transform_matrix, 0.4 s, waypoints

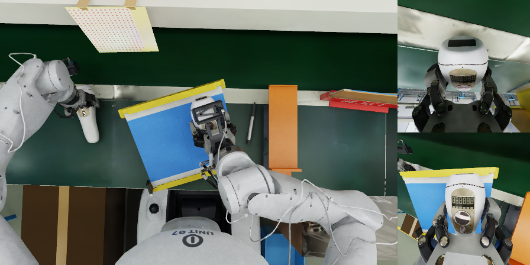R 353 -25 207, 65 33 -69, 33 -93 -14, 80. L 406 375 20, -18 -3 -98, 19 -98 0, 80. Camera 298 -12 962, 3 1 -100, 0 -100 -1
right matrix: 0.685 0.335 0.647 0.353 0.142 -0.933 0.332 -0.025 0.714 -0.135 -0.687 0.207; gripper: 0.080
left matrix: 0.965 0.191 -0.178 0.406 0.189 -0.982 -0.031 0.375 -0.181 -0.004 -0.984 0.020; gripper: 0.080

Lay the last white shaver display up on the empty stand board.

right matrix: 0.682 0.345 0.644 0.345 0.155 -0.930 0.334 -0.024 0.714 -0.128 -0.688 0.184; gripper: 0.039
left matrix: 0.965 0.192 -0.178 0.406 0.189 -0.981 -0.032 0.375 -0.181 -0.003 -0.983 0.020; gripper: 0.039
